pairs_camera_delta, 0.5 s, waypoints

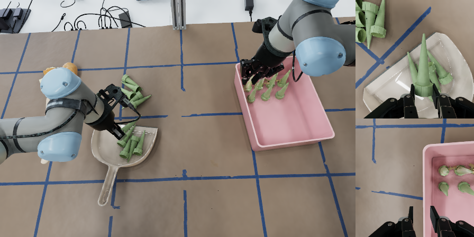R 231 -123 737, -19 42 89, 98 -1 21, 32. L -194 49 769, 20 41 89, 70 57 -42, 31. Camera 797, -5 -41 -91

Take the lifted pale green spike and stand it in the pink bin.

R: position x=-127 y=+20 z=-76 rotation rx=-2.8 ry=-30.7 rz=+18.1 grip=-1 | L: position x=+158 y=-88 z=-23 rotation rx=+15.2 ry=+37.4 rz=+14.4 grip=-31
